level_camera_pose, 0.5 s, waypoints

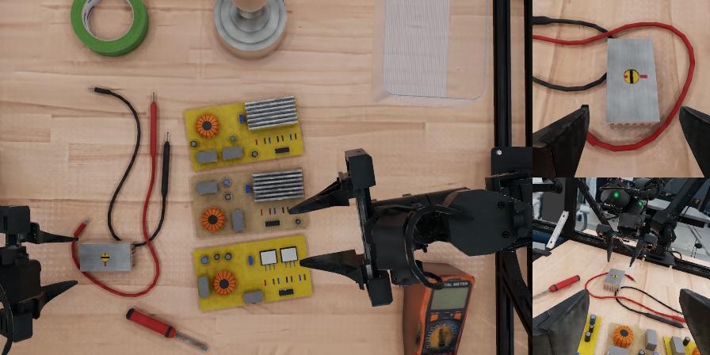R 64 506 -56, -97 17 -17, -20 -20 96, 62. L -277 651 -108, 65 76 4, -1 6 -100, 62. Camera 704, 4 100 3, 100 -4 0
R516627236403517483480480596062 L431663223565576504499506400062

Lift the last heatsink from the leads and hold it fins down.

R516627236403517483480480596063 L435671223565576507500509400062
